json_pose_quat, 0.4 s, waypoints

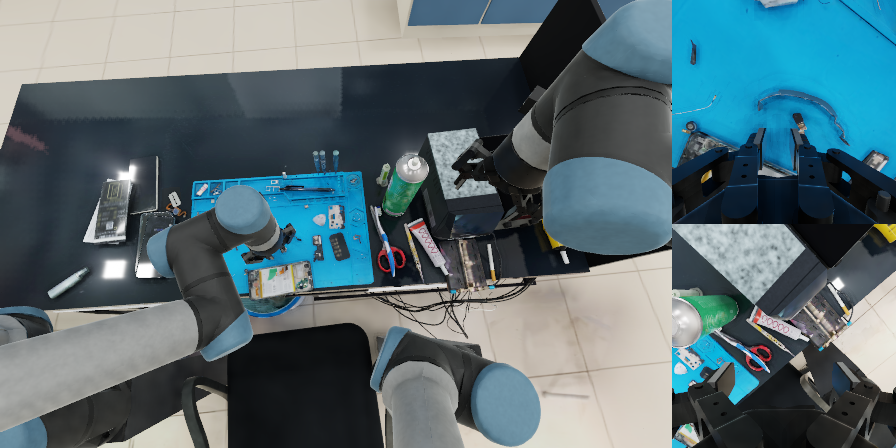R 320 -398 289, -4 0 -100, -67 -74 3, 85. L 319 0 28, 0 1 -100, 53 -85 -1, 23. Camera 138 -138 755, 31 -2 -95, -7 -100 0
{"right": {"position": [0.320, -0.398, 0.289], "rotation": [0.007, 0.932, -0.361, -0.017], "gripper": 0.085}, "left": {"position": [0.319, 0.000, 0.028], "rotation": [0.006, -0.962, -0.274, 0.001], "gripper": 0.023}}

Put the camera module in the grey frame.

{"left": {"position": [0.337, -0.019, 0.039], "rotation": [-0.001, -0.939, -0.344, 0.000]}}
